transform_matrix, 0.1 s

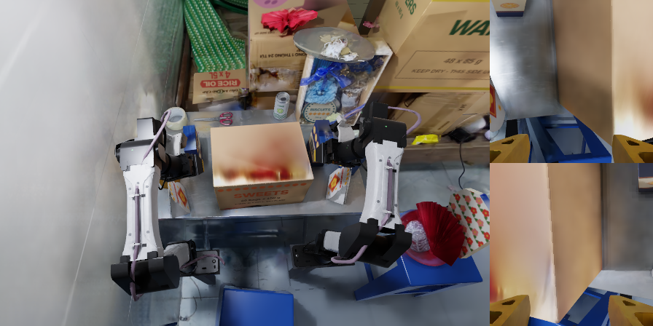R 241 -227 249, 30 37 -88, 0 -92 -39, 46. L 227 185 249, 30 -36 -89, -1 -93 37, 49. Camera -141 39 927, 49 -2 -87, -6 -100 -1
right matrix: 0.953 0.003 0.303 0.241 -0.115 -0.922 0.370 -0.227 0.281 -0.388 -0.878 0.249; gripper: 0.046
left matrix: 0.955 -0.008 0.297 0.227 0.104 -0.928 -0.357 0.185 0.279 0.371 -0.886 0.249; gripper: 0.049

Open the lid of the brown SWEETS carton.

right matrix: 0.960 0.000 0.282 0.228 -0.137 -0.873 0.467 -0.213 0.246 -0.487 -0.838 0.241; gripper: 0.040
left matrix: 0.964 0.016 0.267 0.216 0.144 -0.872 -0.467 0.155 0.225 0.489 -0.843 0.241; gripper: 0.040
